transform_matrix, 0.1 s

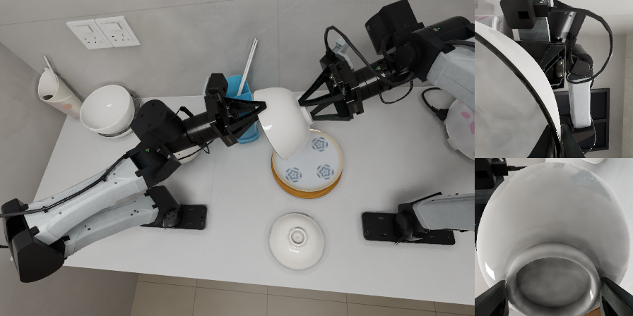R 186 -61 284, -24 91 -35, 10 -33 -94, 66. L 160 37 326, 28 -95 13, -3 13 99, 6. Camera -114 -9 727, 39 18 -90, 8 -98 -16
right matrix: 0.966 0.096 -0.239 0.186 0.257 -0.333 0.907 -0.061 0.008 -0.938 -0.346 0.284; gripper: 0.066
left matrix: 0.960 -0.028 0.280 0.160 0.281 0.129 -0.951 0.037 -0.009 0.991 0.132 0.326; gripper: 0.006

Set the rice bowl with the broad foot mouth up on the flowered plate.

right matrix: 0.965 0.097 -0.245 0.186 0.264 -0.324 0.909 -0.060 0.009 -0.941 -0.338 0.284; gripper: 0.088
left matrix: 0.961 -0.025 0.275 0.159 0.276 0.129 -0.952 0.036 -0.011 0.991 0.131 0.324; gripper: 0.000
